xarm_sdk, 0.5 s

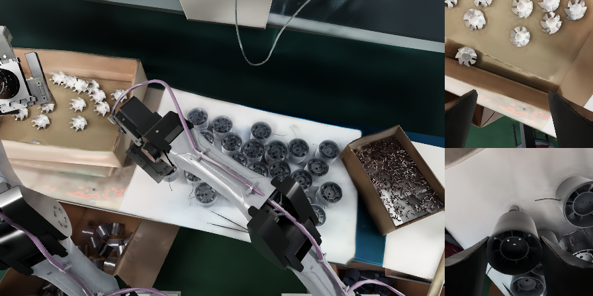R 324 168 83, 22 29 -93, 78 -63 -1, 55. L 416 448 220, 53 13 -84, 29 -96 4, 79. Camera 49 25 814, 41 1 -91, 2 -100 0
right.set_servo_cartesian([323.8, 168.5, 82.7, -179.3, -21.5, 50.8])
right.set_gripper_position(536)
left.set_servo_cartesian([416.5, 447.5, 219.9, 177.2, -32.6, 18.5])
left.set_gripper_position(771)

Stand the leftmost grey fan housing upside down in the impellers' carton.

right.set_servo_cartesian([355.8, 134.2, 175.9, -144.0, -33.7, 29.4])
right.set_gripper_position(349)
left.set_servo_cartesian([441.3, 350.6, 221.1, 135.9, -24.7, 46.4])
left.set_gripper_position(762)
